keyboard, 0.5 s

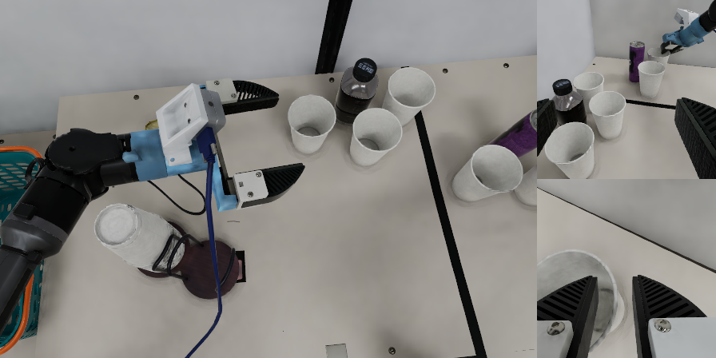R 547 611 189, 46 72 53, 62 17 -77, 27. L 14 442 212, 94 23 26, 27 -1 -96, 95. Camera 720, -1 95 32, 100 1 0

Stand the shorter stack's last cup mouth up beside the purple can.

R> d11 r83 s23 l1 z43
